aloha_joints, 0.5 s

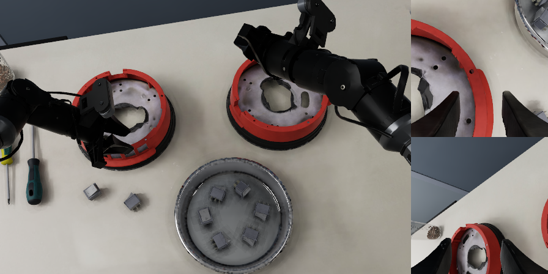R joints 21 91 -74 27 28 28, 447 -117 281, 73 47 -50, -11 -64 -76, 44. L joints 3 118 -81 -43 67 97, 385 142 106, -4 -63 -78, -98 -12 15, 38. Camera 14 -12 852, 43 -1 -90, -12 -99 -4
[0.053, 2.066, -1.409, -0.749, 1.177, 1.692, 0.38, 0.363, 1.586, -1.285, 0.470, 0.489, 0.487, 0.44]

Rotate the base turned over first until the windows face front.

[0.053, 2.066, -1.413, -0.749, 1.180, 1.692, 0.38, 0.153, 1.870, -1.507, 0.510, 0.700, -0.442, 0.44]
